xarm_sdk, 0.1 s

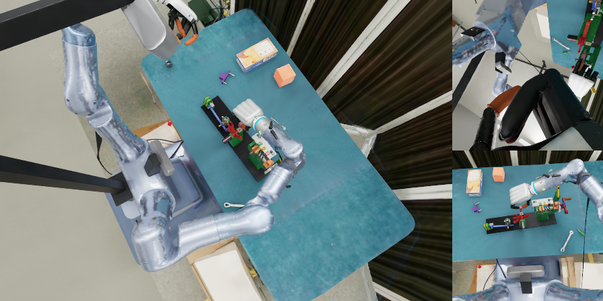R 405 19 207, -50 -3 -87, -9 100 1, 11, tips -33 97 109, -57 108 137, -43 77 79, -57 76 66, -73 78 56. L 332 306 402, -43 -80 -42, 88 -25 -42, 16, tips 12 97 115, 35 118 140, 30 83 80, 44 81 69, 59 84 56. Camera 197 -224 1051, 12 20 -97, 87 -50 0
right.set_servo_cartesian([404.6, 19.5, 206.8, 179.1, -30.0, -174.3])
right.set_gripper_position(96)
right.move_thumb(-33.2, 96.7, 108.5)
right.move_index(-57.0, 108.3, 136.5)
right.move_middle(-42.6, 77.1, 78.7)
right.move_ring(-56.9, 76.2, 66.1)
right.move_little(-72.6, 78.1, 56.4)
left.set_servo_cartesian([332.4, 306.1, 401.5, -135.6, 53.6, 112.5])
left.set_gripper_position(132)
left.move_thumb(11.8, 96.5, 114.9)
left.move_index(34.7, 117.7, 139.7)
left.move_middle(30.0, 83.4, 79.7)
left.move_ring(44.4, 81.4, 69.3)
left.move_little(58.5, 84.3, 56.3)

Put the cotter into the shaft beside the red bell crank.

right.set_servo_cartesian([404.0, 18.7, 198.0, 179.5, -30.2, -174.3])
right.set_gripper_position(0)
right.move_thumb(-33.3, 96.6, 108.7)
left.set_servo_cartesian([332.9, 305.9, 401.9, -135.9, 53.8, 112.2])
left.set_gripper_position(182)
left.move_thumb(11.5, 96.9, 114.2)
left.move_index(34.6, 117.4, 139.6)
